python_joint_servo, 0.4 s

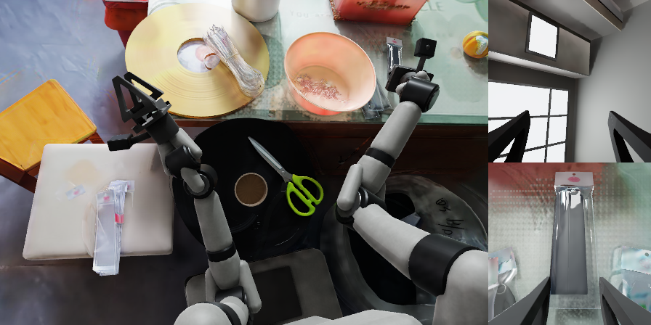R joints -27 -13 44 -97 -52 59 -41, 589 -461 25, 71 -29 -64, -38 -92 0, 42. L joints 11 -12 -5 -126 92 -19 -12, 546 257 201, 71 46 53, -66 17 73, 68. Camera 150 173 719, 34 -18 -92, -22 -97 11
right.servo_j([-0.477, -0.233, 0.774, -1.689, -0.911, 1.036, -0.720])
right.gripper.move(0.042)
left.servo_j([0.200, -0.206, -0.081, -2.205, 1.610, -0.324, -0.209])
left.gripper.move(0.068)

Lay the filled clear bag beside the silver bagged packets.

right.servo_j([-0.473, -0.236, 0.780, -1.682, -0.906, 1.030, -0.708])
right.gripper.move(0.029)
